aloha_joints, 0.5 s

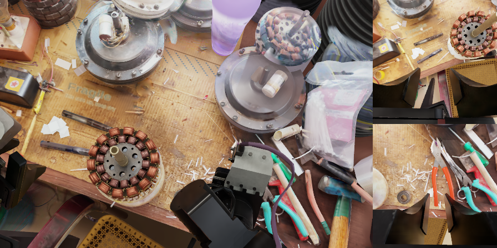R joints 64 110 76 -30 33 49, 253 -50 68, 66 9 -75, 12 -99 -1, 29. L joints -47 40 42 -44 -21 -16, 184 279 177, 74 -27 -62, -35 -93 -2, 60. Camera 153 -3 748, 28 11 -95, 35 -94 0
[-0.823, 0.695, 0.730, -0.763, -0.368, -0.282, 0.69, 1.111, 1.912, 1.323, -0.527, 0.579, 0.852, 0.33]

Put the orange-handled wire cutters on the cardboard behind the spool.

[-0.823, 0.695, 0.730, -0.763, -0.368, -0.282, 0.69, 1.093, 2.008, 1.253, -0.318, 0.562, 0.803, 0.32]
